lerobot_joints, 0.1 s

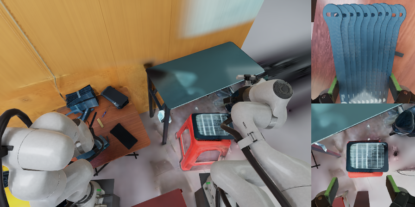R joints -4 -63 -8 -161 -2 126 -6, 347 -446 389, 47 2 -88, -1 -100 -2, 91. L joints 37 -9 -47 -176 -32 167 -110, 274 389 31, -1 0 -100, 73 68 -1, 88. Camera -152 -7 1140, 57 -3 -82, -6 -100 -1
{"right_j1.pos": -3.9, "right_j2.pos": -62.5, "right_j3.pos": -8.3, "right_j4.pos": -160.5, "right_j5.pos": -2.2, "right_j6.pos": 125.6, "right_j7.pos": -6.1, "right_grip.pos": 100, "left_j1.pos": 37.1, "left_j2.pos": -8.8, "left_j3.pos": -47.0, "left_j4.pos": -176.0, "left_j5.pos": -31.7, "left_j6.pos": 167.1, "left_j7.pos": -109.6, "left_grip.pos": 97}

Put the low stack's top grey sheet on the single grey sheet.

{"right_j1.pos": -3.9, "right_j2.pos": -62.5, "right_j3.pos": -8.3, "right_j4.pos": -160.5, "right_j5.pos": -2.2, "right_j6.pos": 125.6, "right_j7.pos": -6.1, "right_grip.pos": 100, "left_j1.pos": 36.6, "left_j2.pos": -4.3, "left_j3.pos": -44.8, "left_j4.pos": -176.0, "left_j5.pos": -27.3, "left_j6.pos": 171.7, "left_j7.pos": -110.9, "left_grip.pos": 85}
